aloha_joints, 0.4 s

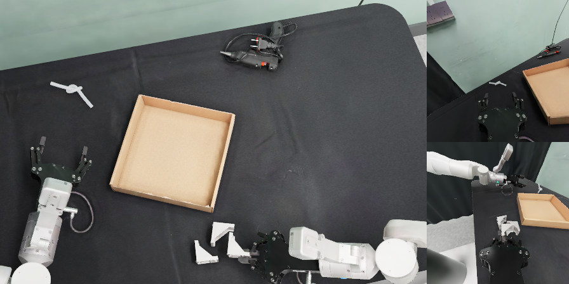R joints 64 61 -115 -108 49 -18 6, 318 -48 56, 29 88 -38, 95 -31 1, 6. L joints -10 35 26 -80 -14 -7 2, 578 244 79, 95 -28 -13, -31 -89 -34, 70. Camera 173 42 976, 37 -8 -92, -21 -98 0
[-0.181, 0.619, 0.451, -1.396, -0.245, -0.129, 0.029, 1.00, 1.118, 1.071, -2.010, -1.878, 0.856, -0.311, 0.110, 0.09]

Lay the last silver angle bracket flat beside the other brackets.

[-0.181, 0.619, 0.451, -1.396, -0.245, -0.129, 0.029, 1.00, 1.019, 1.022, -1.997, -1.804, 0.828, -0.406, 0.054, 0.00]
